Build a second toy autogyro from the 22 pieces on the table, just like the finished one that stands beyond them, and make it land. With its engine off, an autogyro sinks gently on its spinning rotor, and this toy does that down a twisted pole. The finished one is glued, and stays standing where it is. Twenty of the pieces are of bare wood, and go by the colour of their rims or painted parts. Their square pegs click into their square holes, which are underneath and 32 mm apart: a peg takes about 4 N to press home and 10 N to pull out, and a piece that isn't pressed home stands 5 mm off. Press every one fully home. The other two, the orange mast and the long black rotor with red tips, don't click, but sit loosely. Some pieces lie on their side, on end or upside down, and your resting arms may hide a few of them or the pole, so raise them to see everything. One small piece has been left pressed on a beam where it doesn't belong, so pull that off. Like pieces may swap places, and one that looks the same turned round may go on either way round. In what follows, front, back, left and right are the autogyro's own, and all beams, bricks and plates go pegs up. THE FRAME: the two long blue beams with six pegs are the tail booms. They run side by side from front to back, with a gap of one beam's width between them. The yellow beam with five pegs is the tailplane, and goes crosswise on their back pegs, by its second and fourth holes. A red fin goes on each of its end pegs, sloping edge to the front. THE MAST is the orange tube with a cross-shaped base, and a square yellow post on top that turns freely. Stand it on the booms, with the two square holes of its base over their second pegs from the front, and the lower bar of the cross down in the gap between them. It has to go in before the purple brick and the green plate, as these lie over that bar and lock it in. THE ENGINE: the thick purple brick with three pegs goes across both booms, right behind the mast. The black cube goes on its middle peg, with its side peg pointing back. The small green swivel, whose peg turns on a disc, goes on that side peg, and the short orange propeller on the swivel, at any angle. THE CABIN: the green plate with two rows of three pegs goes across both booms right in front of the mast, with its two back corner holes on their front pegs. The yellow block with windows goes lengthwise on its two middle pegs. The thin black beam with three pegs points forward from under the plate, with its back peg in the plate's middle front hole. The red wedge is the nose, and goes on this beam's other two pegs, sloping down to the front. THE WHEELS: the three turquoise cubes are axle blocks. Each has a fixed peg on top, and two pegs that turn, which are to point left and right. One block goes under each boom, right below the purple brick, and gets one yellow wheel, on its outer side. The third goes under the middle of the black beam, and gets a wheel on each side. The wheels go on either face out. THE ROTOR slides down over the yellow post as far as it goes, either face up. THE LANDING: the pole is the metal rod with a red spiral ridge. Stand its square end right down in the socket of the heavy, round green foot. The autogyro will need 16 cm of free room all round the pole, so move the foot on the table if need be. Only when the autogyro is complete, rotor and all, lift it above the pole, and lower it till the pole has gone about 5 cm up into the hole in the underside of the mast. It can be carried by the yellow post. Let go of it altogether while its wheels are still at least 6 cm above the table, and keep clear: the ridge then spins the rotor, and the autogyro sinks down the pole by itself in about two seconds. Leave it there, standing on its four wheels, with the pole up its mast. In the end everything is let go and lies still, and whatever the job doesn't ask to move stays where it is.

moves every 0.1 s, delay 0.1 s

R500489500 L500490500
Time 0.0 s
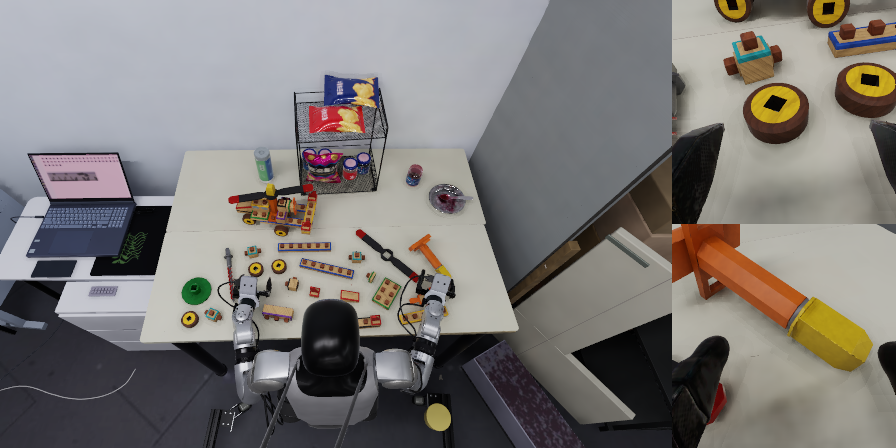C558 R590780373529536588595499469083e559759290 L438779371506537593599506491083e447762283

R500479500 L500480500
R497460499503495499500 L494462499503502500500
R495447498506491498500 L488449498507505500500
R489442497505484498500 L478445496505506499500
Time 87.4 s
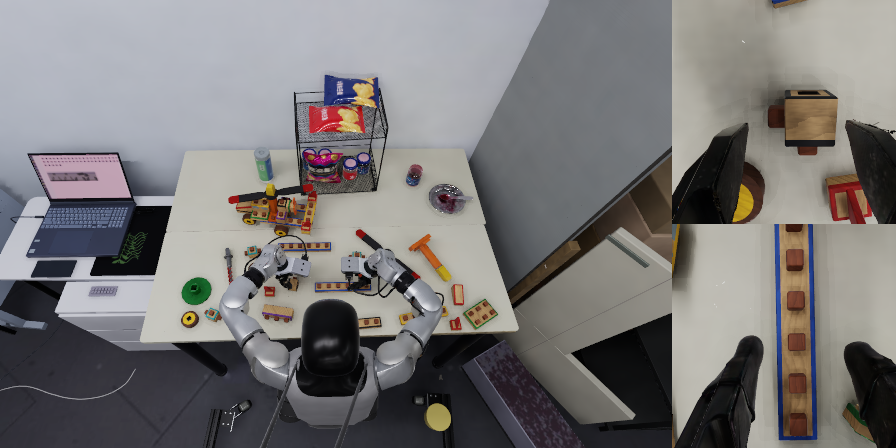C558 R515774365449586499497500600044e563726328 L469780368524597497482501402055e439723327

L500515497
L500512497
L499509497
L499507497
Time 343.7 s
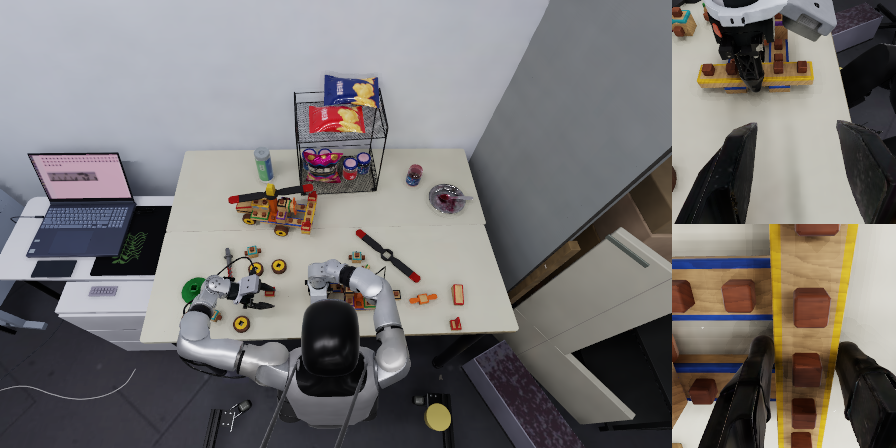C558 R491784355501600499400501495031e528721337 L459756343585552502502501400045e421712301

R502510496
R502510496
R503510496
R503510496
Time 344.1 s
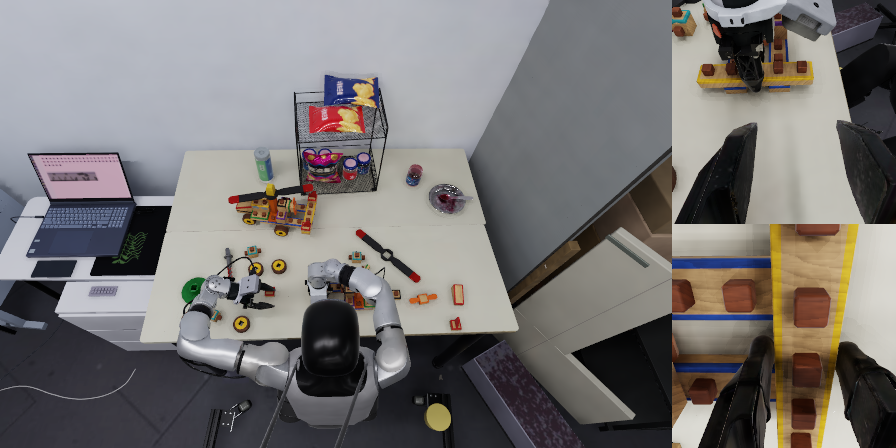C558 R491784355502600499400502495031e528721337 L459756343585552502502501400045e421712301

R502510496
R502510496
R503510496
R503510496
R502510496
R502510496
R503510496
R503510496
R501505498
R500501499500501500490
R500499500
R500498500501501500490
R500499500501501500515
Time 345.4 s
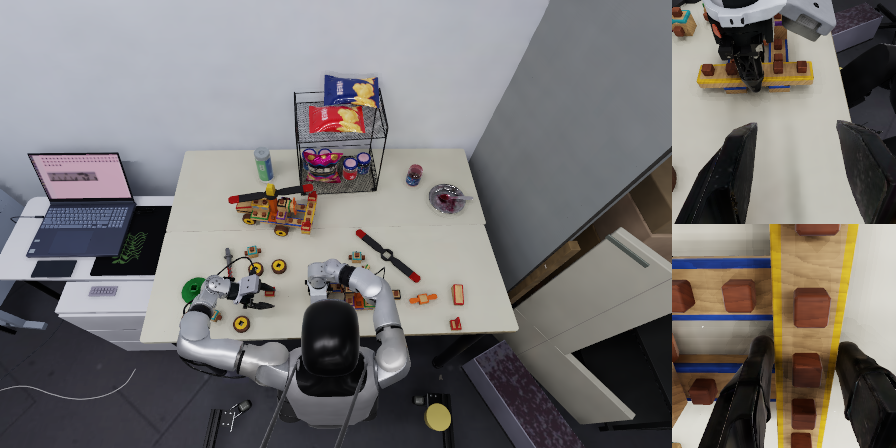C558 R491784355502600499400502495031e528721337 L459756343585552502502501400045e421712301

R499499501501501500515
R499499501500500500512
hold
hold
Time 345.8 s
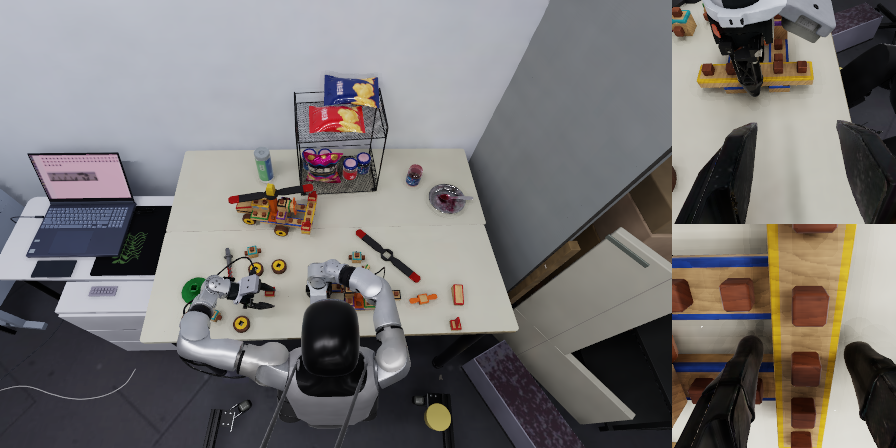C558 R491784356502600500400502496044e528721337 L459756343585552502502501400045e421712301

hold
hold
R499488499
R499477499
R506463509503501502500
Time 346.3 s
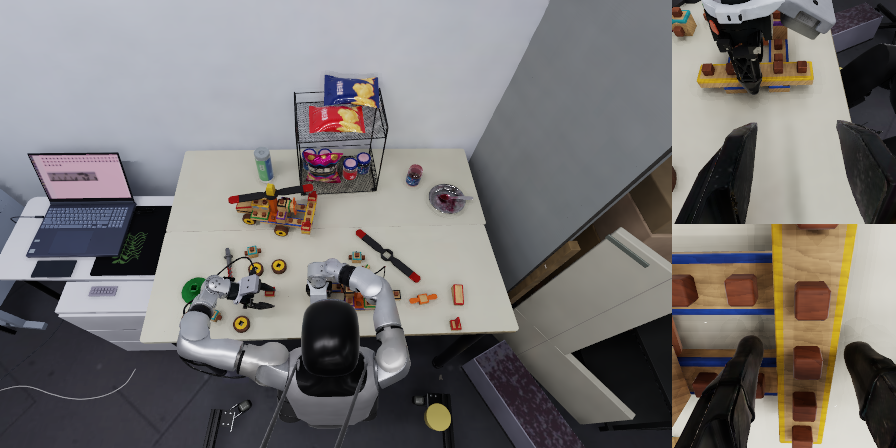C558 R491781356502600500400502495044e529719337 L459756343585552502502501400045e421712301

R514455518505503502500
R523451525507505504500
R526453526507505505500
R532456526507506506500
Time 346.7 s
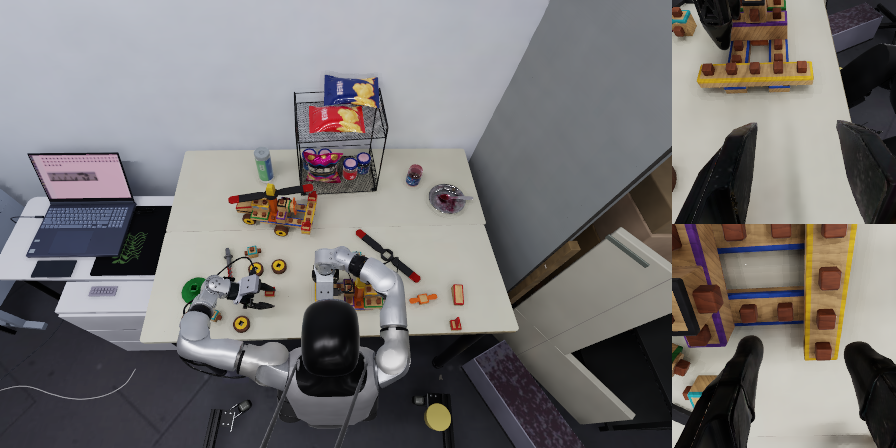C558 R498766364500600507400500501044e536710337 L459756343585552502502501400045e421712301

R535458525508507507500
R535466519507507507500
R531473513505506507500
R529478511504506507500
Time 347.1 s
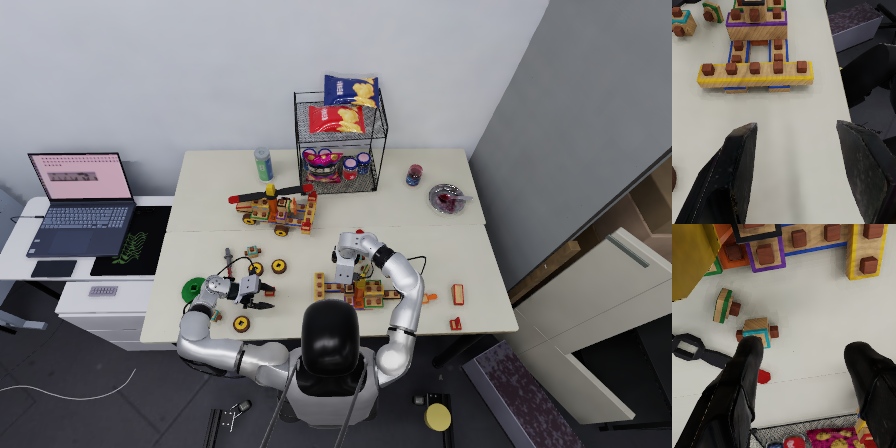C558 R512752372495598517401493511044e547703335 L459756343585552502502501400045e421712301

R518484507503504506500
R521487506504505505500
R527487505504506506500
R535486506504508507500
